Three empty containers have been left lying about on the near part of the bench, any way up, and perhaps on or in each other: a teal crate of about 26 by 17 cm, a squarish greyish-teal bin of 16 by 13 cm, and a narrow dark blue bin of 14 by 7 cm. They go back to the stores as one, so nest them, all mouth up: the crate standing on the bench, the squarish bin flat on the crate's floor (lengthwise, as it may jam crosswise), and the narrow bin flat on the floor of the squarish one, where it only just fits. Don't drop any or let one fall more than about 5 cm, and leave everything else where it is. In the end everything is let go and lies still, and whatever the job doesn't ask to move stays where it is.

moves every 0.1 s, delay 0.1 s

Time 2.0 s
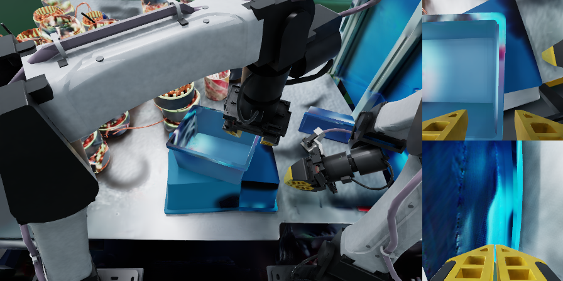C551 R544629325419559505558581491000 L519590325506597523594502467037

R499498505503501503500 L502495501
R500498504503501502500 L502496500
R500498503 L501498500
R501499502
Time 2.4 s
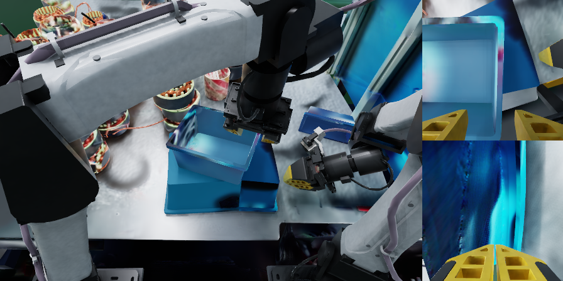C551 R543629325418557506556582492000 L519588325507597523594501467037

hold
hold
hold
hold
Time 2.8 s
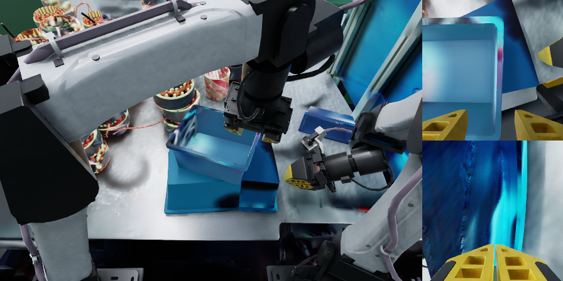C551 R543629326418556507556583493000 L520588325508597524594500467037

L502507501
L503514502
L504528506
L502541506
L499542506499500503500
L497537506499500503500
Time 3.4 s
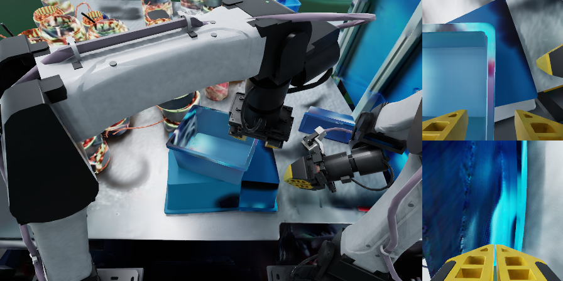C551 R543629326418556507556583493000 L522598327509597524594500467037

L495526505
L494518504
L495513503
L496510502
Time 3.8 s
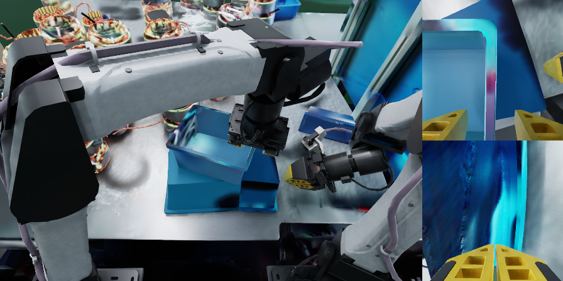C551 R543629326418556507556583493000 L522602328508597524595500468037

L495510502
L495510502
L495510502499501502464
L496507501499501502464
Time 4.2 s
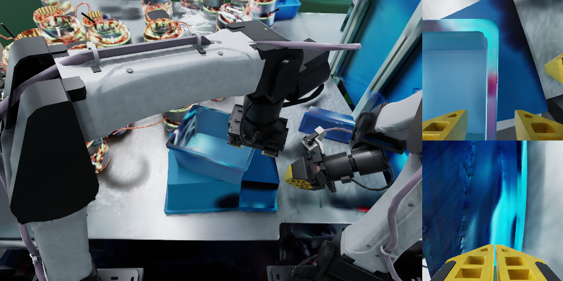C551 R543629326418556507556583493000 L521603328507597524595501468012

L498504501499501501489
L498503500
L498503500
L498503500
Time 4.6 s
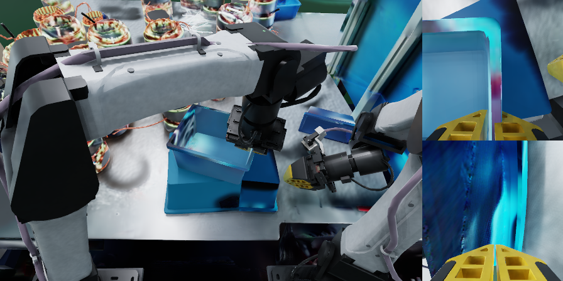C551 R543629326418556507556583493000 L522603328508597523595500467004

L497498499
L495492498
L492484496
L491475495
L495475498
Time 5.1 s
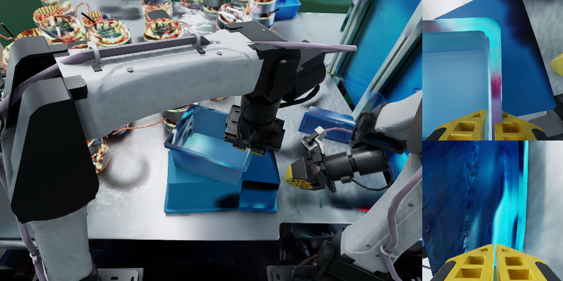C551 R543629326418556507556583493000 L519603327504598521594503467004

L500478501503500496498
L503479503504500495498
L503479503504500495498
L503479503504499495498
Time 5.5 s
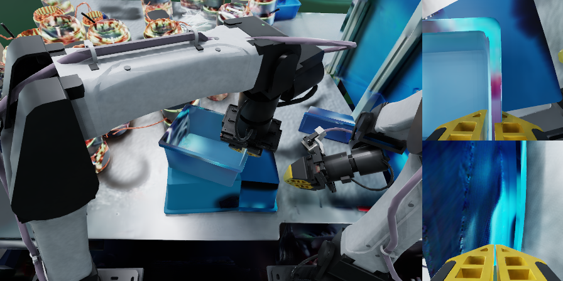C551 R543629326418556507556583493000 L518602326503598519594504466004

L503480503504499495498
L502482502504499496498
L501485501503499497498
L500487501503499497498
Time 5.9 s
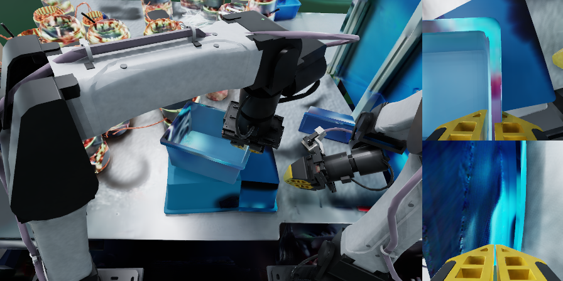C551 R543629326418556507556583493000 L519600327506598521594502466004

L500491501502499498498
L499497500
hold
hold
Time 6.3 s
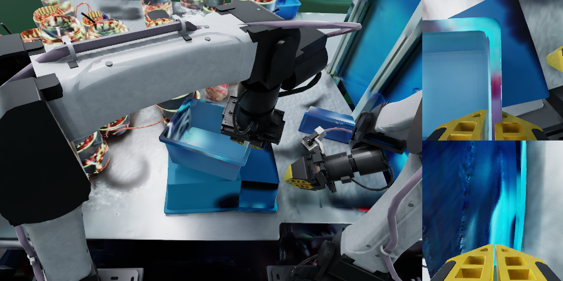C551 R543629326418556507556583493000 L519597327507597522594501467004

hold
L494495495501499500498
L488488490501498499498
L472479479502495497498
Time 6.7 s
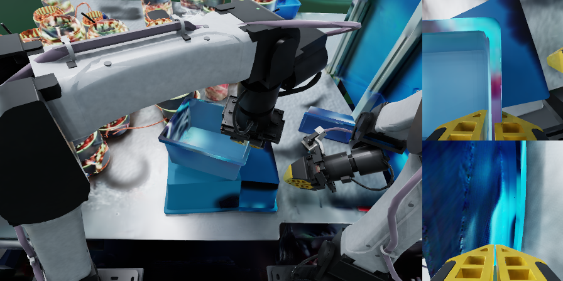C551 R543629326418557507556582493000 L518595327508597524595500468004

L458476471501491495498
L445485469500487493498
L440496472499484491498
L437508480497482491498
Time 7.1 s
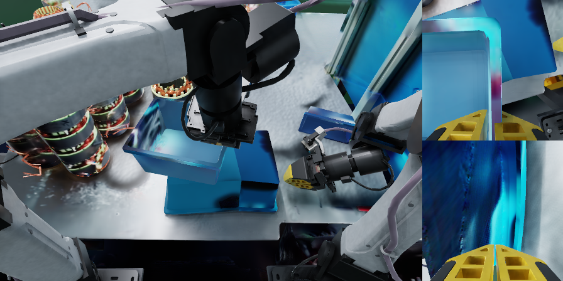C551 R543629326418557507556582493000 L501586317514595528597492478004

L437514488495480490498
L439524492494482494498
L442530493494486497498
L447540493494491501498
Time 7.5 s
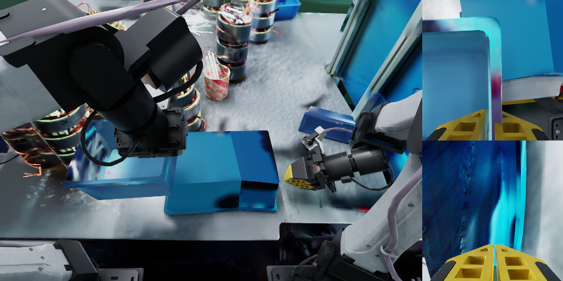C551 R543629326418557507556582493000 L474590314513594532598484506004

L450547493494496504498
L454553492494500507498
L456556492494503509498
L458557491495505509498
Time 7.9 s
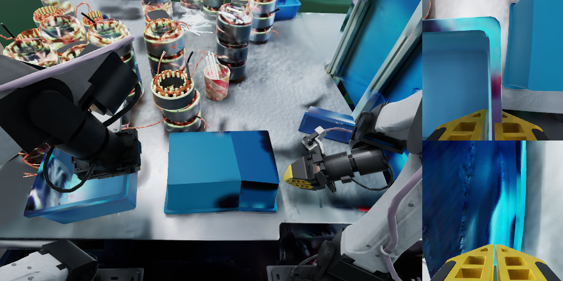C551 R543629326418557507556582493000 L458603313506595531598489517004

L458558491495505509498
L465553492495507507498
L471548493495508505498
L481539495495509503498
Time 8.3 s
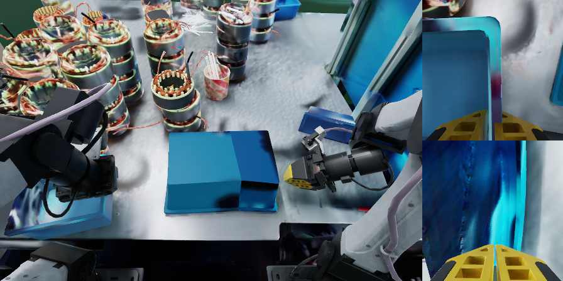C551 R543629326418557507556582493000 L443618312497595531598497521004

L488534496495510501498
L496526497495509499498
L501522495495508498498
L504517495495507498514
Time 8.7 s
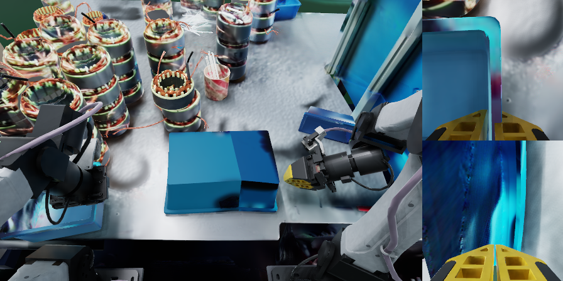C551 R543629326418557507556582493000 L439624312496595531599499516005

L505514495496505498513
L505512496496504497509
L505513495495504497500
L505513495495503497500
